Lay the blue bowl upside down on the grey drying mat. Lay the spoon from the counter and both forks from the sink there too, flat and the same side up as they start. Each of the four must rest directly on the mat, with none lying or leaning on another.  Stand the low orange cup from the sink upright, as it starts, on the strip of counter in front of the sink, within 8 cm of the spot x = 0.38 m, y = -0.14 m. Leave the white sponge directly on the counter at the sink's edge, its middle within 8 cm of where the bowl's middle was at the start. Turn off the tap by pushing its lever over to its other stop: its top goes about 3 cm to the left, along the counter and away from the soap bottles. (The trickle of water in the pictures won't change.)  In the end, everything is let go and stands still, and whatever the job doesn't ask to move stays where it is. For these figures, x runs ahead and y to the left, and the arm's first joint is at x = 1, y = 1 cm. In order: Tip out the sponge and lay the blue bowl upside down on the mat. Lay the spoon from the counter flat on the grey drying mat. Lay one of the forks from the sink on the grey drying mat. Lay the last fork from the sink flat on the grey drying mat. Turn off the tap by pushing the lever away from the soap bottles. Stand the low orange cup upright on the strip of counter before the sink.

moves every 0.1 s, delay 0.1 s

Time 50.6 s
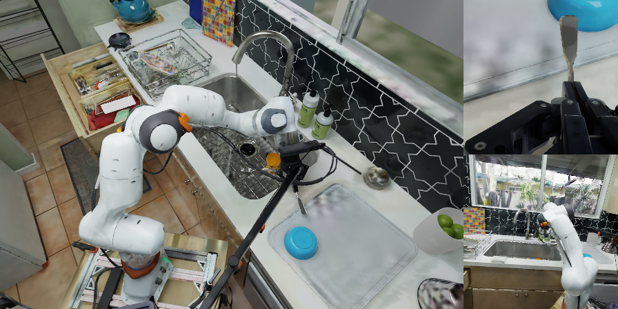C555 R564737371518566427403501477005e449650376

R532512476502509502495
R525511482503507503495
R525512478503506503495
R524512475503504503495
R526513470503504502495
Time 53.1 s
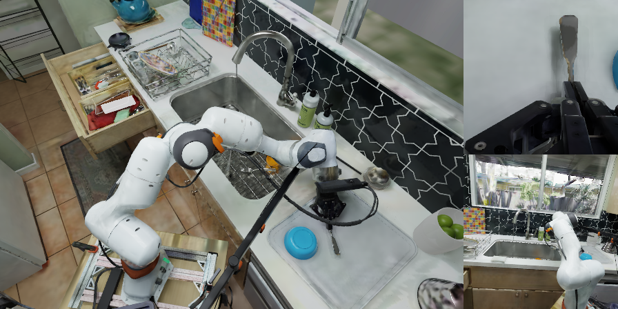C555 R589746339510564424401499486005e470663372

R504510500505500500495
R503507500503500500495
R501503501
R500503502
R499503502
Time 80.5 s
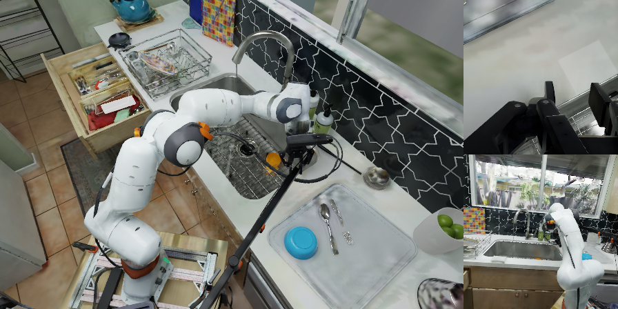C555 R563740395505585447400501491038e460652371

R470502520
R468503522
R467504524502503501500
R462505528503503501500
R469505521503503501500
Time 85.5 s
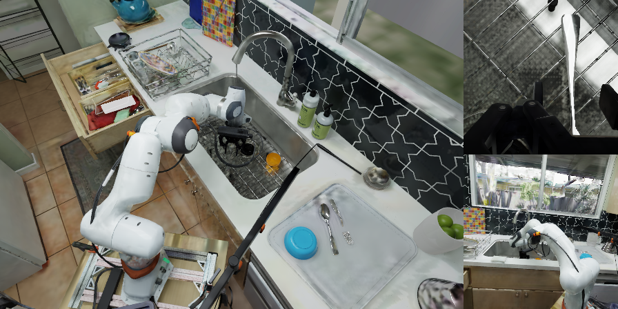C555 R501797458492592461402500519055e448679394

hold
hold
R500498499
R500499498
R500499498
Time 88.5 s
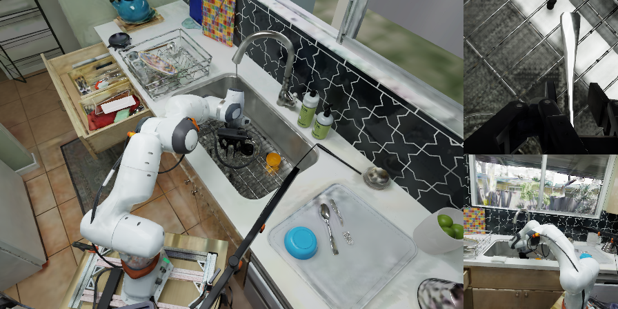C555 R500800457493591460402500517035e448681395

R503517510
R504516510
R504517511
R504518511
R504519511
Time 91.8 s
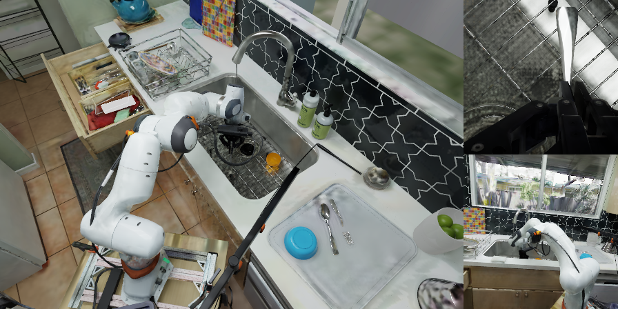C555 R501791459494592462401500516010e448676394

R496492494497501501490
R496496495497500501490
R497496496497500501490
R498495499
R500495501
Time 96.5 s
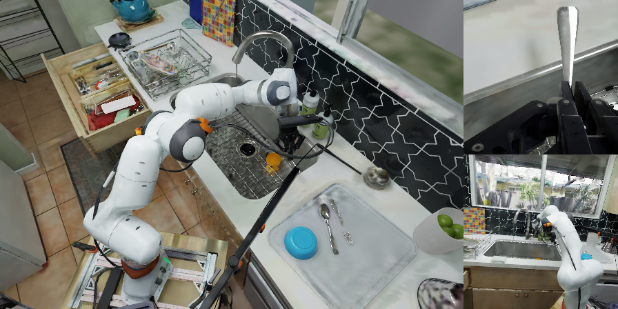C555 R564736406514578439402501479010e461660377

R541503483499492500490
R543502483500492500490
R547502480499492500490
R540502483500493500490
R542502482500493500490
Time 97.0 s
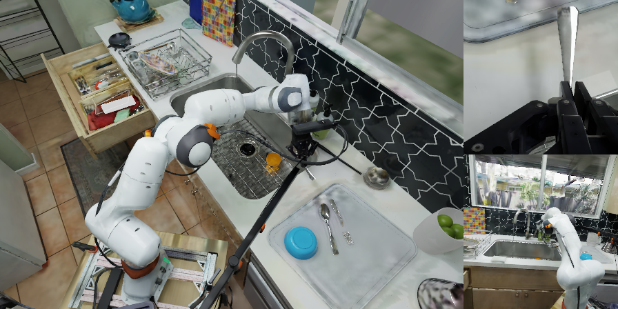C555 R576736398516577438403500476010e467663375

R544502481499492500490
R547501478499492500490
R541502483499492499490
R541503480500493499490
R541504477500493499490
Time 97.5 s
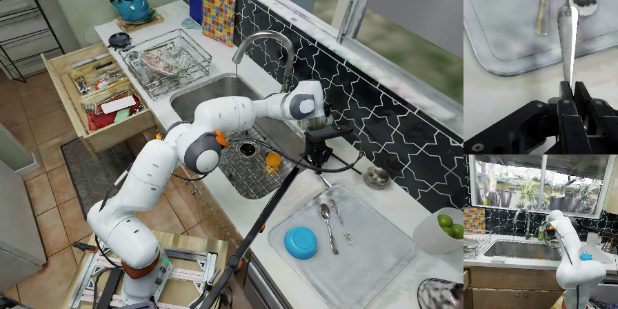C555 R588736390518576437404500472010e473668373

R543503473500493500490
R537503478500494500490
R536504475500494500490
R536505473500494500490
R537506468500495500490
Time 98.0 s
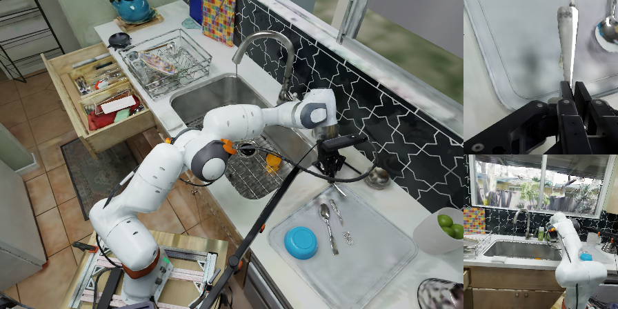C555 R598736381519575437404500470010e479672369

R532505473500495500490
R533508471501495499490
R533511471501495499490
R532513470501495499490
R527511476501495500490
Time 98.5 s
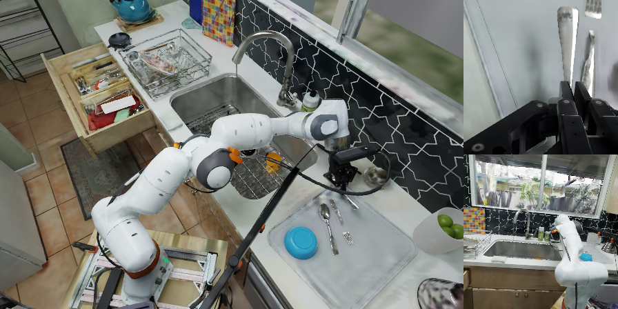C555 R607738369520575437405500470010e483675365

R524514480501495500490
R521515486501495500490
R519516489501496500490
R518516491501496500490
R517514492502496500490
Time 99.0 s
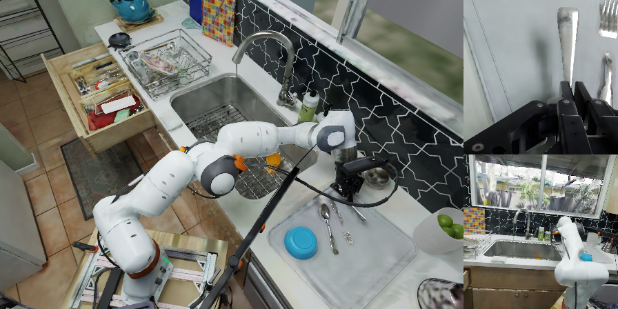C555 R612742361520574436405499470010e487678362

R516514493502496500490
R515514494502496500490
R514515494502496500490
R514515495502496500490
R513515495502496500490
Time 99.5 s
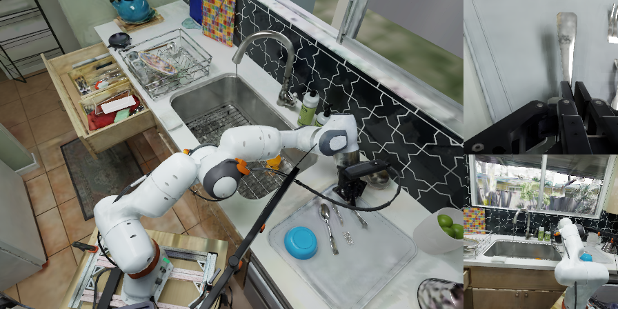C555 R614744359520574436405499470010e488681361

R512513496503496500490
R511511497503496500490
R509509499503496501490
R508509500503496501490
R508509500503496501490
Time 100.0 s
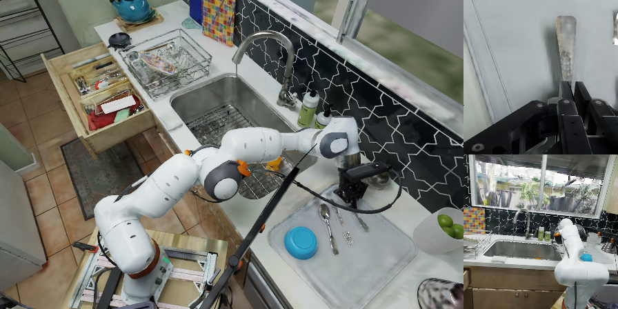C555 R615746358521574436405500469010e489682361

R507508500503497500490
R504507500502498500490
R501505501
R499503502
R498502502
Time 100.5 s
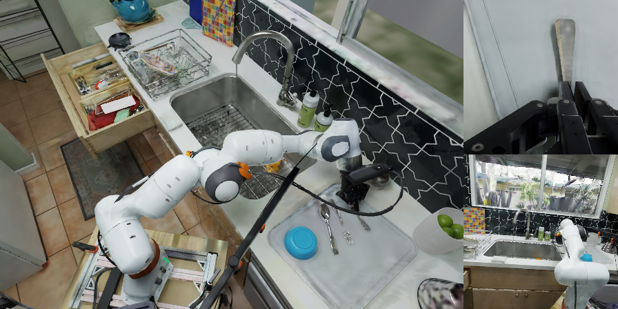C555 R618748357523575438406500466010e490682360

R497501502
R497500501
R498500501
R498499500
R498499500
R498499500
R498499500
R498499500
R498499500
R498499500
R498498500
R499498499
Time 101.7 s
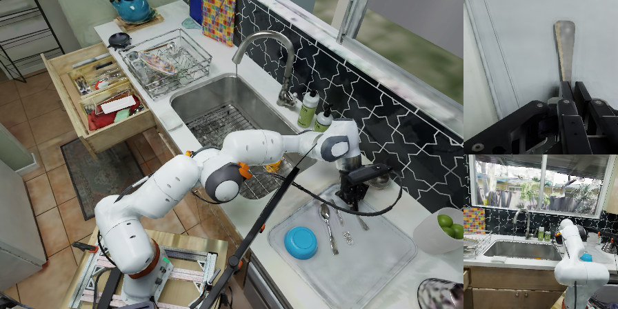C555 R617748358522575438406500466010e490682360

R499498499
R500498499
R500498499
R501498499
R501498499
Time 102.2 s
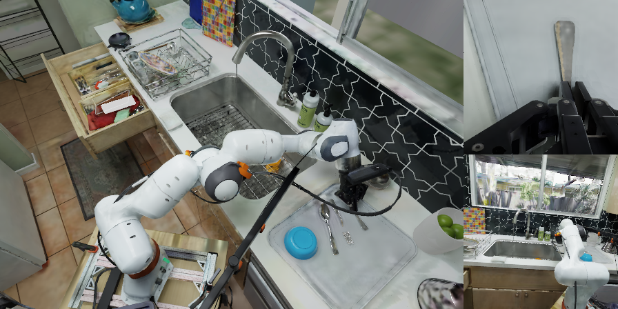C555 R617748358522575438406500466010e489682360

R501498499500500500517
R501498499500500500517
R501498500500500500517
R501499500500500500508
hold
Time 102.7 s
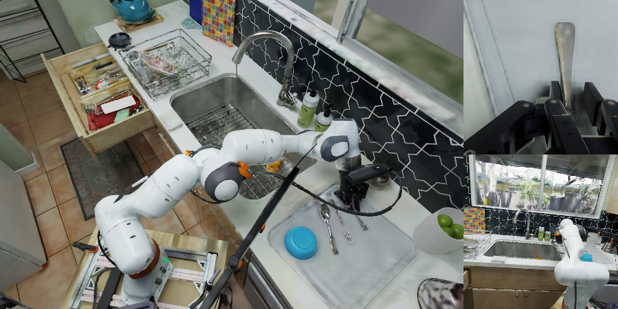C555 R617748358522575438406500466027e489682360

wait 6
R500496502
R500492503
R495485509
R490478513499499500500
R479475520498497500500
R469473525497495501500
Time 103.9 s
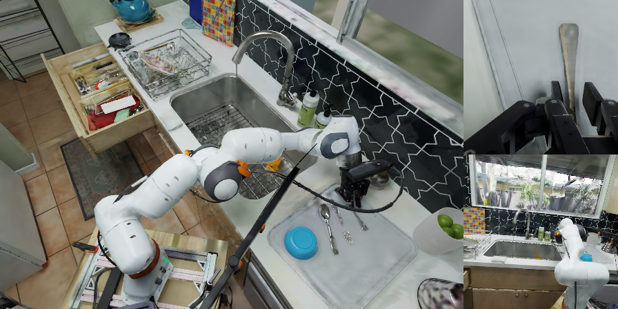C555 R617744361525576439406502465027e487679361

R467478520496496501500
R462483520495494500500
R460488518495493499500
R457491519495493498500
R453492521495492497500
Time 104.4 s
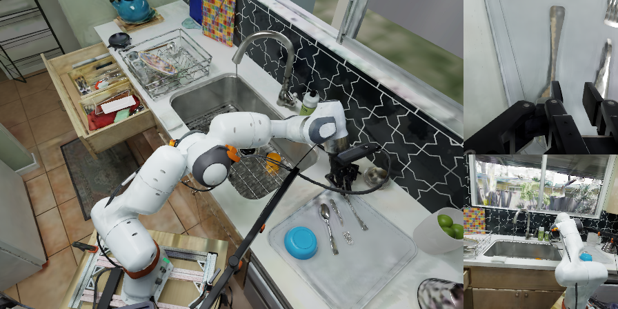C555 R608737371528574439409500458027e479669366

R452492522495492497500
R451492522495491497500
R462494513497493498500
R464494512497493497500
R464493513497492497500
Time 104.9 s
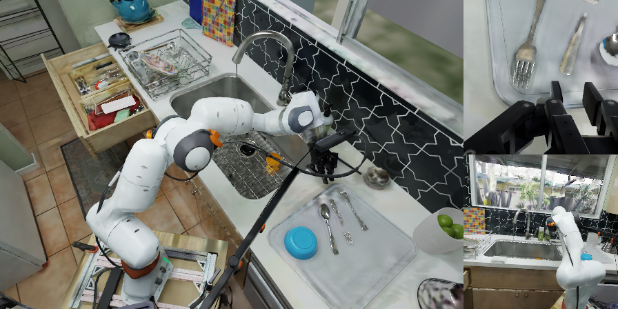C555 R592734382536570438414499450027e466656370

R462492517496491496500
R468493514497493497500
R468492518498492497500
R470490521498490496500
R471489522497489496500
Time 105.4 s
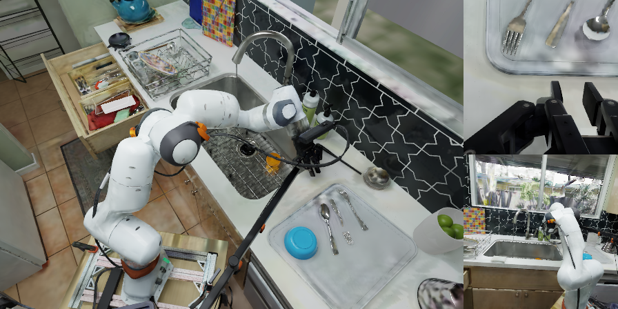C555 R582733390541567439418499443027e458650370

R471488529498486496505
R474487534498484496505
R479487531499484496500
R483486534499483496500
R487486536500481496500
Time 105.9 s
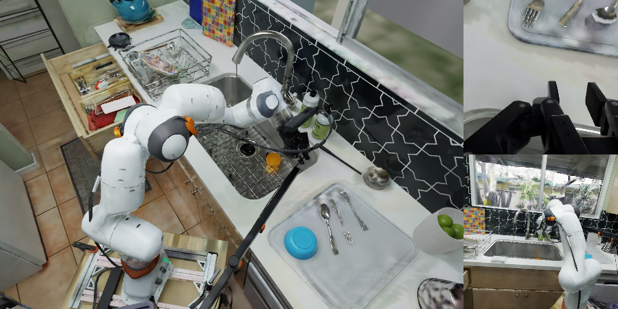C555 R573728404554564446430499429032e450644369

R490487534500482497500
R490486537500481498500
R490485539499479498500
R491486537498480498500
R490486538498479498506
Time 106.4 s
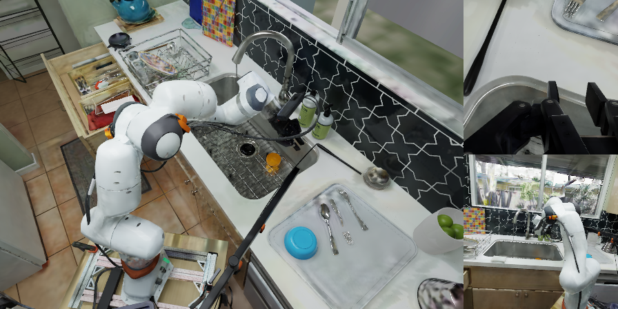C555 R570724419566563459446502416032e446641367

R490485541498478498506
R491486537498480498505
R490486539498479498500
R490485541498478498500
R490487538498480499500
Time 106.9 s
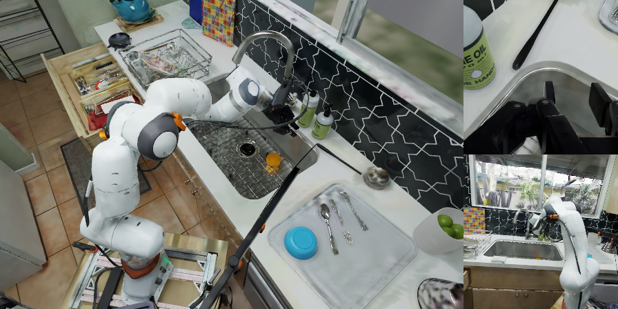C555 R568720432575561473464503407038e444640366

R489486539498479499500
R489485541497478498500
R491486538497480498500
R490485540497479497506
R490485543498479497506
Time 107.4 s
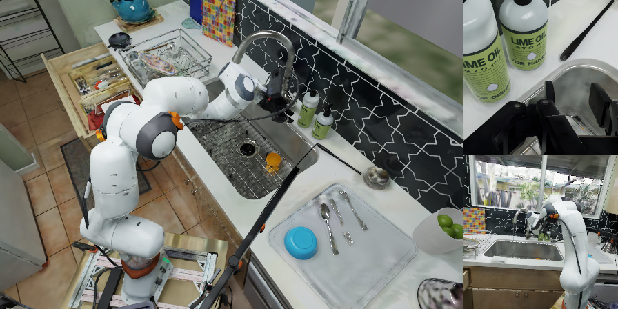C555 R564715447579560491487502401039e443639366

R492485541498480497505
R495486544498481497500
R499487544497482497500
R502490542497484497500
R504496531498489497500
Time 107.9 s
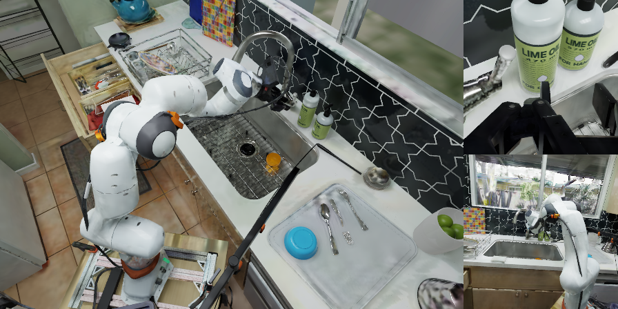C555 R561709463580559509510502401044e443640366

R508501528498492498500
R510504526499494499500
R511505527499494499500
R511505525499495499500
R510505523499495499500
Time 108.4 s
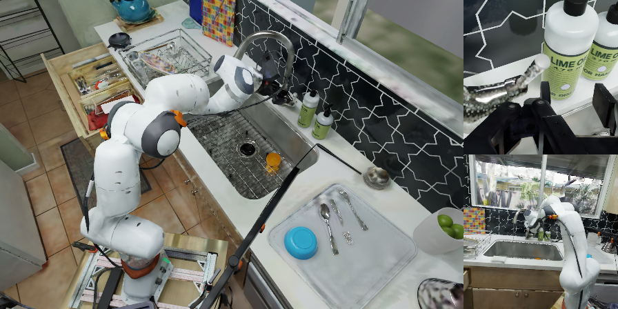C555 R562709469581558513516501401044e444642369

R509505521499496499500
R508504520499496500500
R507504519499496500500
R507504518499496500500
R506504515499497500500
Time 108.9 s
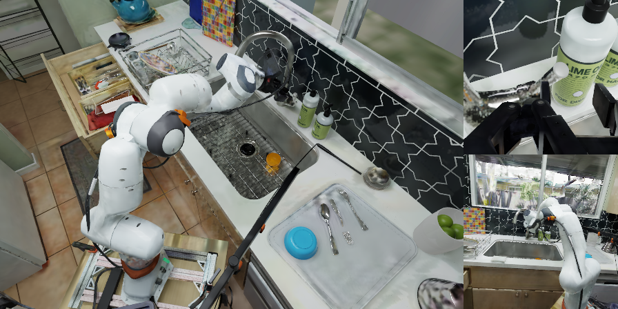C555 R564709474581557515518500402044e446645372

R505505512
R504505510
R503505508
R502504507
R502504506
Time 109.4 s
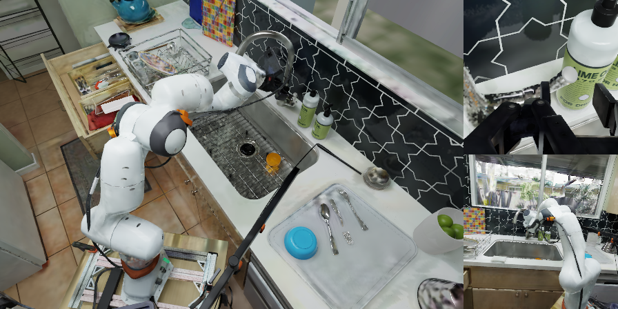C555 R565709476580558516519500402044e447647373

R502503505
R501501503
hold
hold
hold
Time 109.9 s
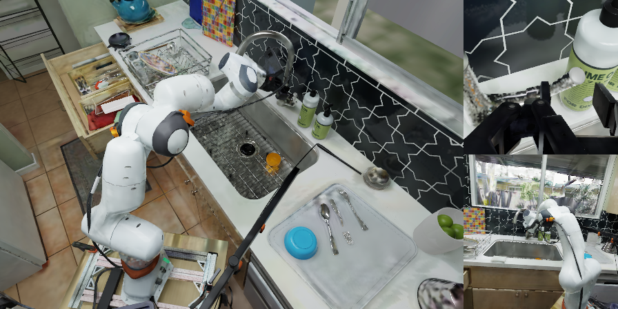C555 R566710478580558516520499402044e449648374

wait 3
R504504500
R509507501
R518514503
R526520506
R524519508
R520516510
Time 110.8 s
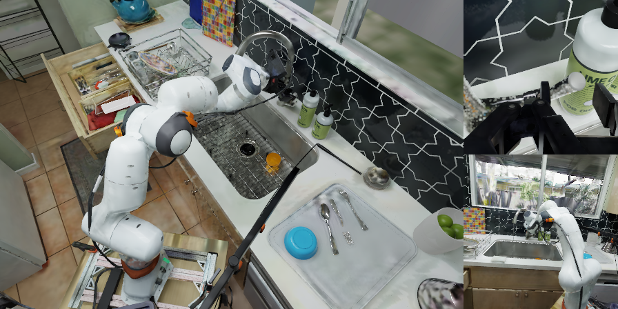C555 R570713477580558516520500402044e450650375

R509509516
R500503521
R495500524
R493499522
R494500519
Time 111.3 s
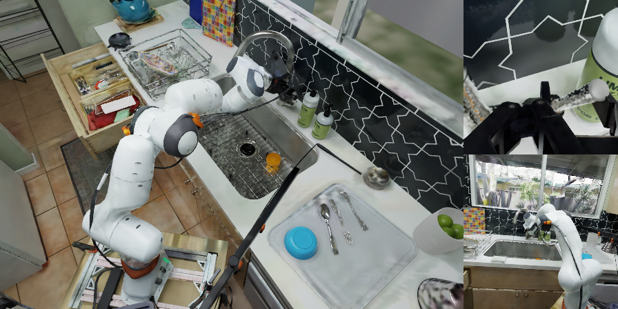C555 R572716483579558518522501402044e454656378

R495500516
R495501513
R495501512
R495502510
R494502512
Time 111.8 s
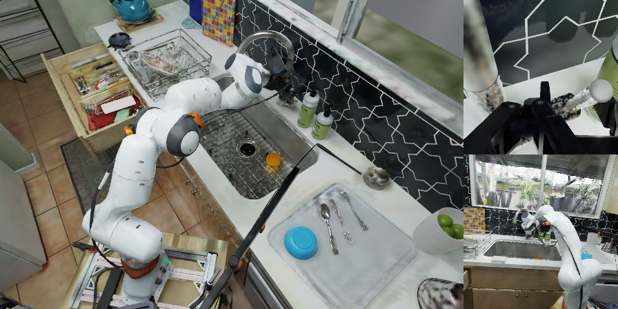C555 R571716487580558518521501402044e454658380

R493501513
R493501514
R493501514
R493501514
R493501514
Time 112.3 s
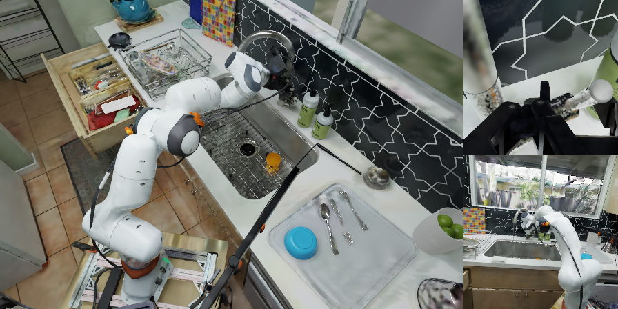C555 R571716487580558516519500402044e454659381

R493501514
R493501514
R493501514
R493501514
R495501507
R498501501
R490501494
R483500486
R472500482
R462498479
R464500476500502500514
R469503475500503501514
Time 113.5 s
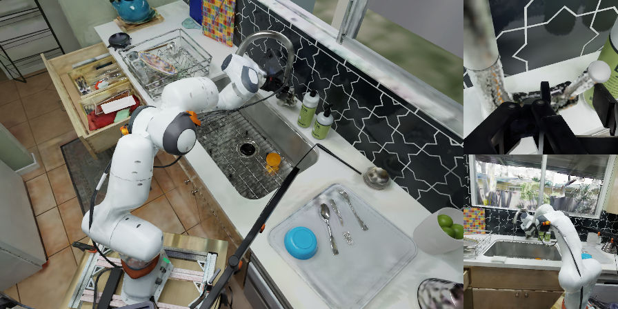C555 R565717486580558517522499402046e451655379

R472513468501505502525
R473521462501507503516
R478519466500507503513
R475521465500507504520
R473521464500508504513
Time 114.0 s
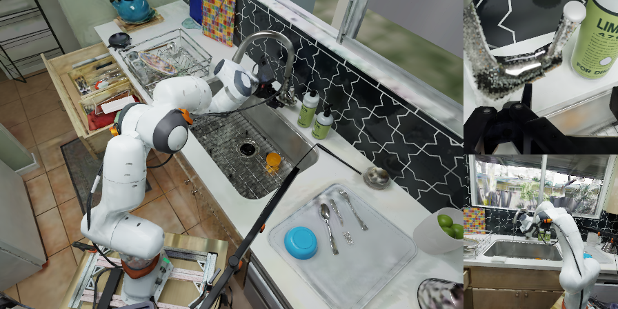C555 R558724479578562514517500401073e446650377

R471524459500509504511
R476516465500508503500
R476518464500508503500
R476520463500509503500
R475525460500510503500
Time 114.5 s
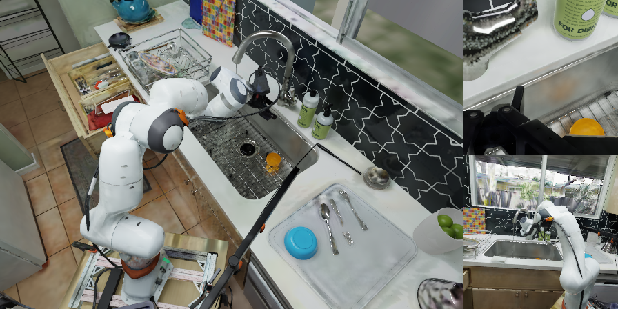C555 R551734471574567509511502401085e444647375

R477531461499510504500
R480535463499510504500
R484534466499509503500
R489537472500509503500
R494541478500509503500
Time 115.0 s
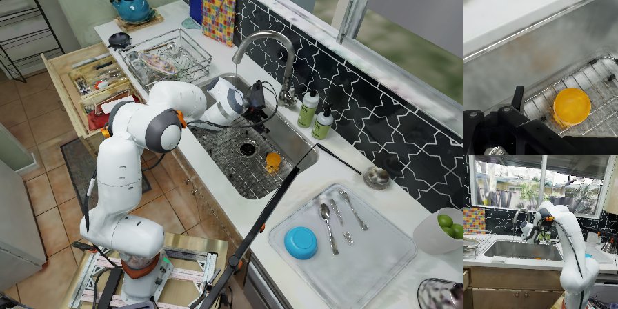C555 R545747461570572502502501400085e443646374

R498545483500509503500
R500535488501507502500
R503536491501506502500
R505537493502506502500
R506542493502507503500
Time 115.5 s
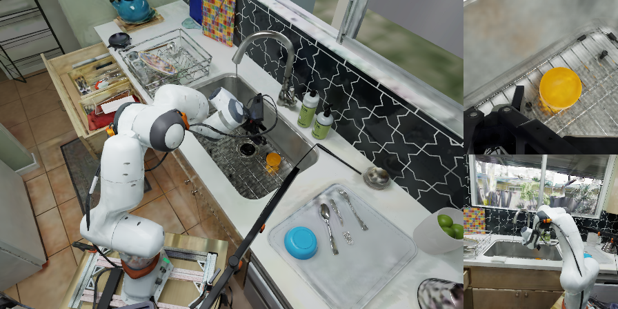C555 R544763456566575496494500400085e445651378

R506533496502506502500
R506536497501506502500
R506538497501506502500
R506540497502507502500
R506534498502506502500
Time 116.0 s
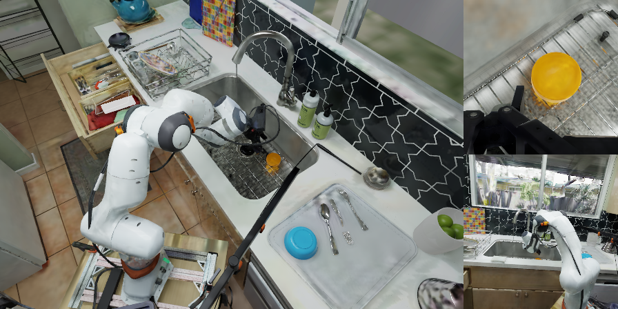C555 R545776453562578492489499401085e448657382

R506530498502505501500
R506525499501505501500
R505522499501505501500
R504519500501504500500
R503516499501504500500
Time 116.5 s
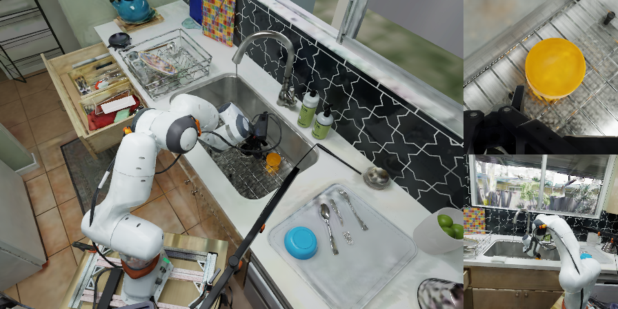C555 R546787452559580490485499401085e451663385

R503513499501504500500
R502512499501504500500
R503510499501503500500
R503510499501503499500
R503510499501503499500
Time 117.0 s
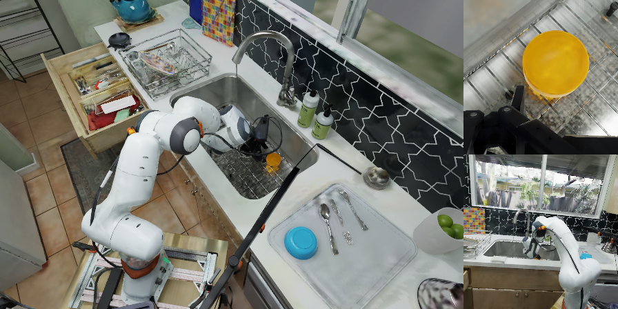C555 R547792452558581489483499401085e453667387

R502507499501503499500
R501505500501503499500
R501502500
hold
hold
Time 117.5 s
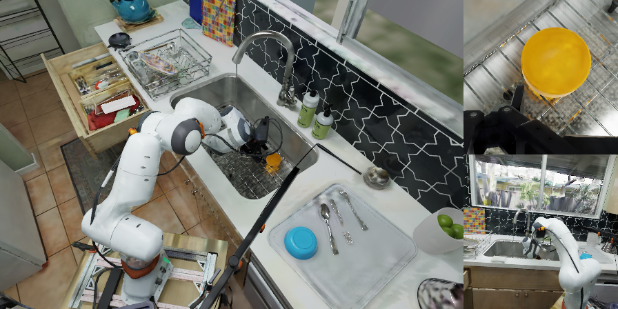C555 R547793452557581489482499402085e453668387

hold
hold
hold
hold
hold
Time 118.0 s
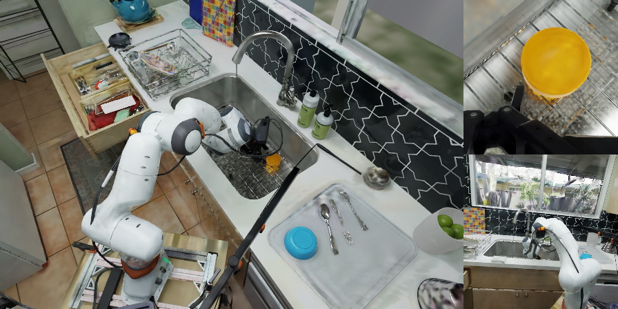C555 R547794452557581488480500402085e454668388

hold
R502504500
R503508501
R506518504
R508526506
R513527506
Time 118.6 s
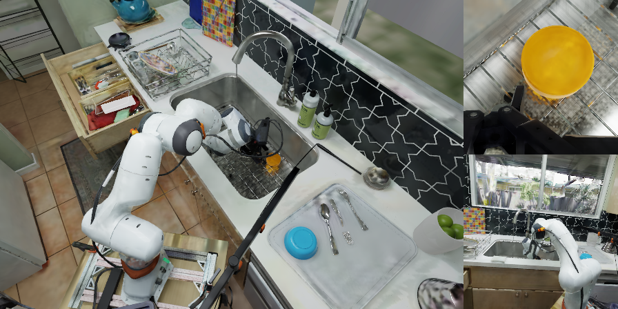C555 R547796452558581488480500402085e454671388

R517525505
R523516503
R527508501
R525503500
R521500500
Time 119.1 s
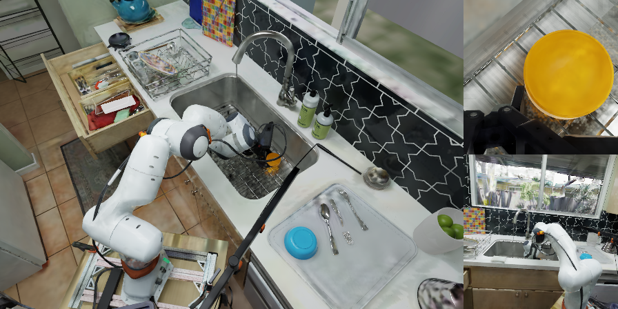C555 R554803452558580487478500402085e458678390

R512500502500497501500
R505501503499497501500
R501501504499497501495
R499501504499497501495
R499501503499497501500
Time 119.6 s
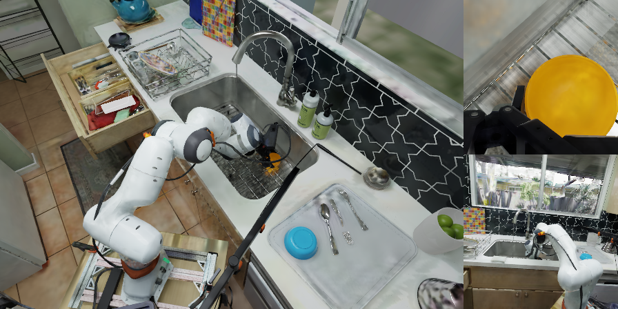C555 R558803452558580488478501402080e461680389

R499501502499497501500
hold
hold
hold
hold
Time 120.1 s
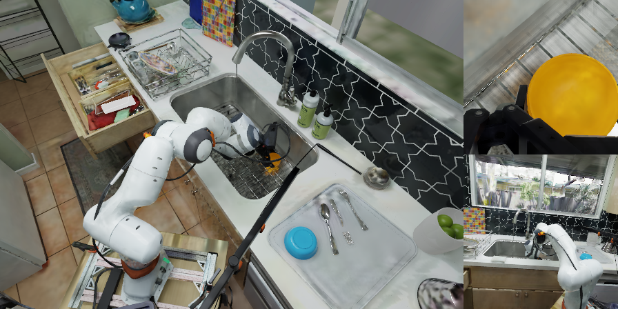C555 R558803452558580488480499402080e461680389

hold
hold
R500500500500500500478
R500500500500500500478
R500499500500500500480
